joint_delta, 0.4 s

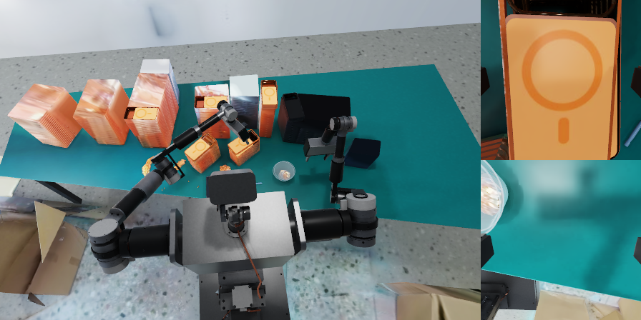R joints 128 -74 -83 -107 17 146 -2, 391 -411 205, -1 1 -100, 1 -100 -1, 82. L joints -144 -107 151 -54 -47 82 -2, 576 -69 155, 0 -29 -96, -84 -53 16, 82. Camera -191 -9 1401, 46 -3 -89, -9 -100 -2

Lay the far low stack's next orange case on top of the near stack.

R498498499497500501502500 L510490481505522508508501
